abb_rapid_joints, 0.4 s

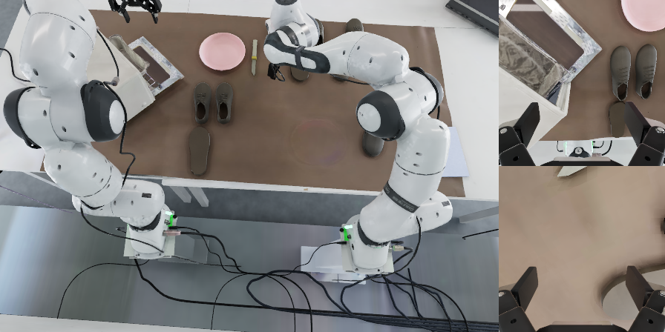R joints 16 32 18 -87 -12 119 -28, 598 -45 67, 0 -1 -100, 92 -39 0, 88. L joints -4 2 1 -90 -2 89 1, 555 409 332, -8 -3 -100, 0 -100 3, 88. Camera -180 20 1085, 33 2 -94, 6 -100 0
T_ROB_R: MoveAbsJ [15.7,32.4,18.5,-87.2,-12.3,118.9,-28.2], vmax, fine, tool0;
T_ROB_R: g_MoveTo 87.7;
T_ROB_L: MoveAbsJ [-3.9,2.3,0.5,-89.7,-2.3,88.7,0.7], vmax, fine, tool0;
T_ROB_L: g_MoveTo 88.3;

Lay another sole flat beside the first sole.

T_ROB_R: MoveAbsJ [15.9,34.0,14.4,-83.6,-9.2,118.7,-11.6], vmax, fine, tool0;
T_ROB_R: g_MoveTo 88.1;
T_ROB_L: g_MoveTo 88.4;
